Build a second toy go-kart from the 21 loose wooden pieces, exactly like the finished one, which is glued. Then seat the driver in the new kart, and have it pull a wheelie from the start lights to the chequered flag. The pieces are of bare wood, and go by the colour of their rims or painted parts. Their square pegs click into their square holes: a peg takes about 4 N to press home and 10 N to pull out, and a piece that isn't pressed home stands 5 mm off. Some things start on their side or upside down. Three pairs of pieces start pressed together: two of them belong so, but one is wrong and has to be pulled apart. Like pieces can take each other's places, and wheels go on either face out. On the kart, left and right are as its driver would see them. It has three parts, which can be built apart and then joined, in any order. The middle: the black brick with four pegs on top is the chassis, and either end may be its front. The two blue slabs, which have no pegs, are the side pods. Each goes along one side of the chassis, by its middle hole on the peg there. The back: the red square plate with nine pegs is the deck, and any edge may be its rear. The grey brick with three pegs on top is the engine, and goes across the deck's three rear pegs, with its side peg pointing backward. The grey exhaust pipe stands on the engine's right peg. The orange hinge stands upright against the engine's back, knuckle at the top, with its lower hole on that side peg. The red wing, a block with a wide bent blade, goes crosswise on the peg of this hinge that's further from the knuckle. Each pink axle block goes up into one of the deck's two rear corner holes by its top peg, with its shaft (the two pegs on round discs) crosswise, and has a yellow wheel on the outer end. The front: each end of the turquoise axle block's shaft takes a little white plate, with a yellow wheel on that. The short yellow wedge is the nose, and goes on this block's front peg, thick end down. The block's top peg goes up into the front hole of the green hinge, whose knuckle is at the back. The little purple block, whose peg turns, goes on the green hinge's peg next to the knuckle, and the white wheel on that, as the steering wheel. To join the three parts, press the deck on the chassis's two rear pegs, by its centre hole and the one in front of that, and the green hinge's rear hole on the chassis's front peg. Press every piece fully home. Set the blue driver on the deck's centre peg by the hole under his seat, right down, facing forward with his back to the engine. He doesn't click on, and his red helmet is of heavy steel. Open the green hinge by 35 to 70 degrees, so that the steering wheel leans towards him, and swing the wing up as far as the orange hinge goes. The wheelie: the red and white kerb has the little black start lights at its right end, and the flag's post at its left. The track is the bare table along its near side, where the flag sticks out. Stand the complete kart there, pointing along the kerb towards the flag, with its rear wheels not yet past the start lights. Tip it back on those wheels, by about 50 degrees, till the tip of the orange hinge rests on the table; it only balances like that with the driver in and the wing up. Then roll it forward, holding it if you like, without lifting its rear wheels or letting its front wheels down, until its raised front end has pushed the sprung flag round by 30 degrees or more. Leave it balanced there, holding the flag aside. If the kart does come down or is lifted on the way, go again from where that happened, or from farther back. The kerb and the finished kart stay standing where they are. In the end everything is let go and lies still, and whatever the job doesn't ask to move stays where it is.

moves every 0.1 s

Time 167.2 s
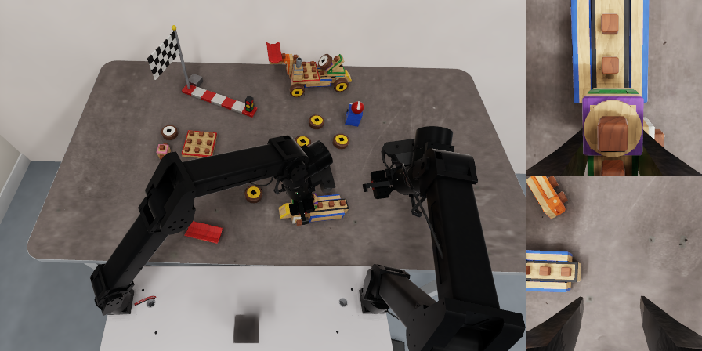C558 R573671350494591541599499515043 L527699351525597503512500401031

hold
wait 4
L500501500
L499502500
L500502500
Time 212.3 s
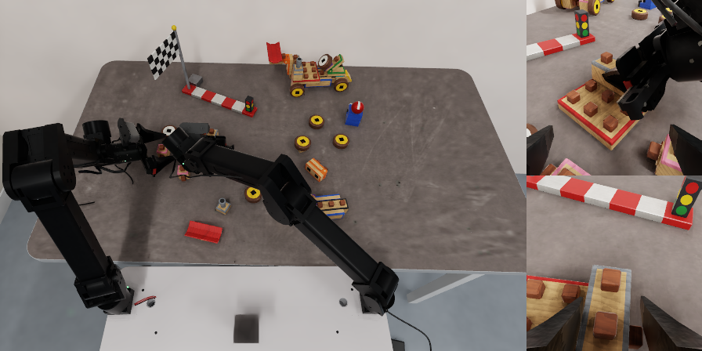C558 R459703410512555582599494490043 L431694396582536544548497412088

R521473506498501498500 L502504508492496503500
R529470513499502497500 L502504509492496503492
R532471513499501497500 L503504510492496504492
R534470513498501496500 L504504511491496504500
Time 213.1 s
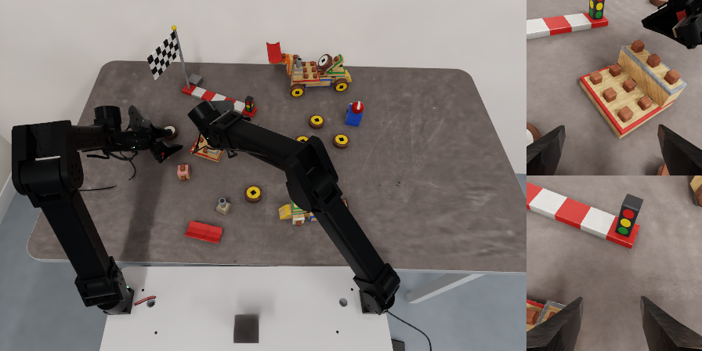C558 R480692415516566573599485492043 L435695403576550541555483418070

R537469511499501498500 L504503509491495505487
R536473508498500497500 L504503508490495505488
R534475505498499497500 L504503508490495505494
R534474503498499498500 L504502508491494505494
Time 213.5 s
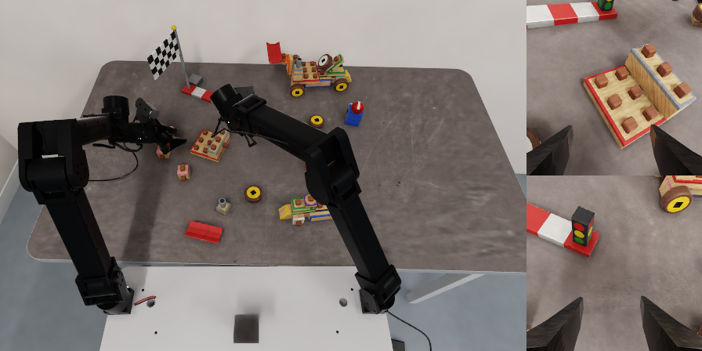C558 R495686417518571568598482494043 L438695406572558539560477424057

R536474502498499498500 L505503507491494505494
R536474501498500498500 L505502508491494505500
R536475499498499498500 L504502507492494506500
R535476497498499498500 L504502506492494506500
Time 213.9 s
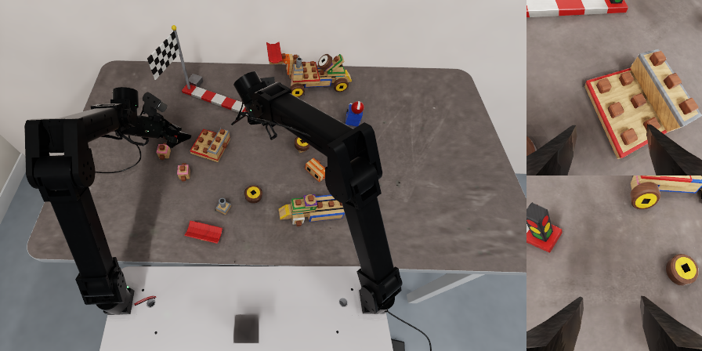C558 R509681416518576563598479496043 L441695409566566536566472430052

R535476497499499498500 L504501506492494506500
R535477495499499499500 L504501506492493506500
R535478493499499499500 L504501505492493506500
R535478492498499499500 L504501505492493507500
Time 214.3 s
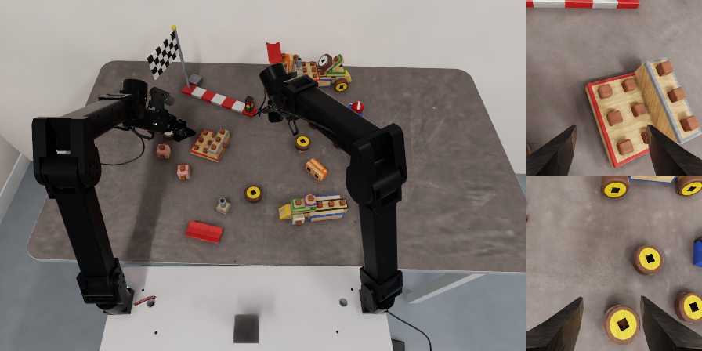C558 R523677413518580557598479499043 L444694411559573534572470438052

R535479490498499499500 L504501504493493507500
R534480488499498499500 L503501504493493507500
R534480487499498499500 L504501504493493507500
R532480486499498500500 L504501503494493507500
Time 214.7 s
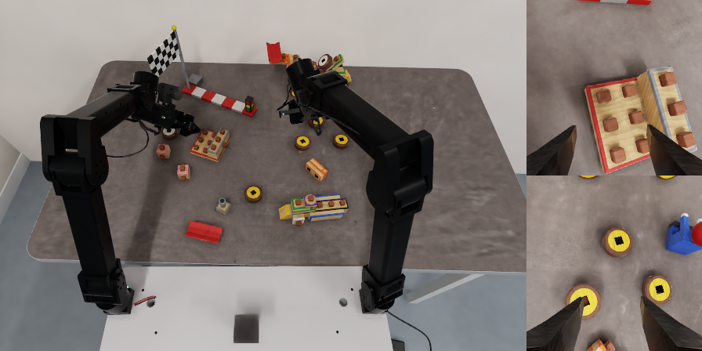C558 R536673407517584552598479502043 L446693412551580531579470446052

R532481484499499500500 L503500502494493507500
R532482482499498500500 L503500503494492507500
R531483481499498500500 L503500502495492508500
R529484479500498500500 L503500502495492508500
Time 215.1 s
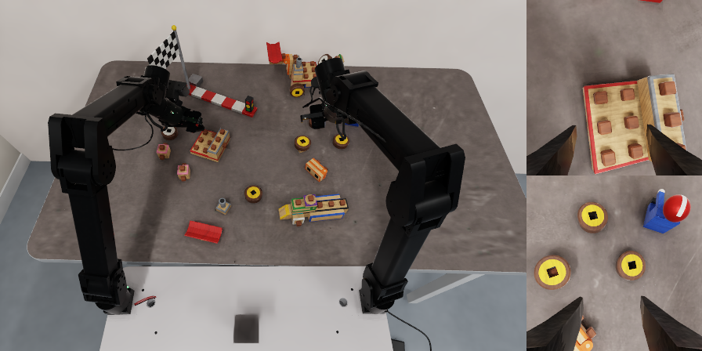C558 R548670399514587546598481505043 L449693412543586529585473455052

R528485478500498500500 L503500502495492508500
R527486477500498500500 L503500501496492508500
R526486476500498501500 L502500501496492509500
R525487474500497501500 L502499501496492509500
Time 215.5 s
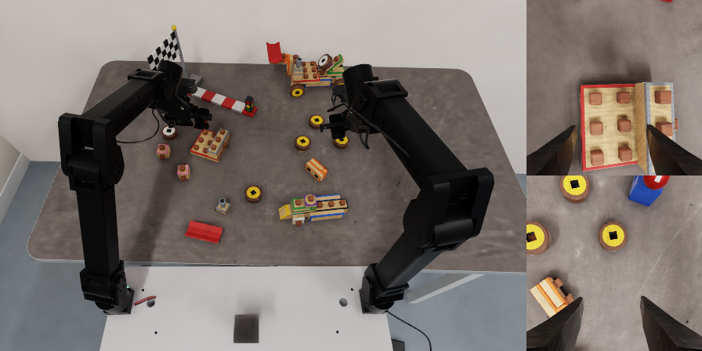C558 R558669388511590542598484508043 L452692413533591527591478464052

R515488486 L500500501498495506500
R513490484502498500500 L500501500498495506500
R516492477501498501500 L500499501498493508500
R522490471501498501500 L502498501498492509500
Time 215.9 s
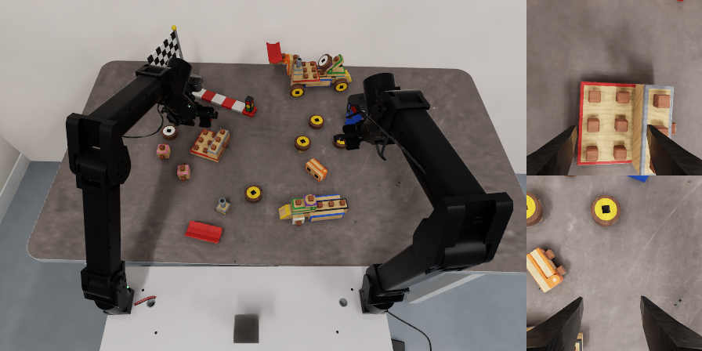C558 R565668378507592539599488510043 L454691412524594526594483471052

R519492470501497501500 L504498500499492509500
R515494469501497502500 L502499500499491509500
R514494468502497502500 L501498500499491510500
R511496470502497502500 L500499500500492509500
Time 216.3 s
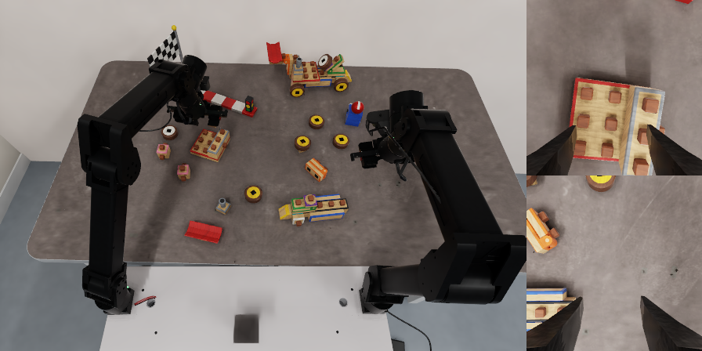C558 R570669365502593536599493513043 L457689411514596525598491480052

R508497475503497501500 L499500500500493508500
R506497480503497500500 L498500501500494507500
R505495485503498500500 L498500501501495506500
R504494490504499499500 L497500502501497505500
